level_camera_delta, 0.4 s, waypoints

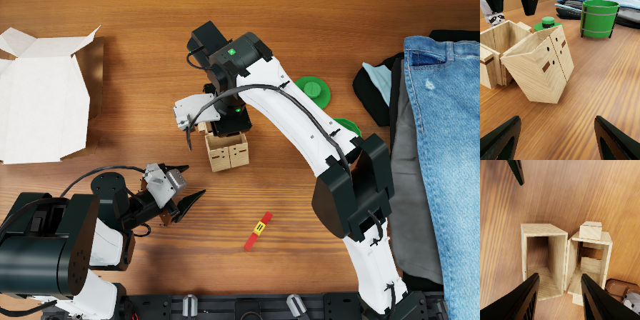R -21 750 328, -17 98 -2, -29 -3 96, 37. L -80 813 229, 78 32 54, 57 0 -82, 62. Camera 866, 2 95 32, 100 -2 0

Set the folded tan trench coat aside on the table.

R509536518499506499499 L501496499501500499501
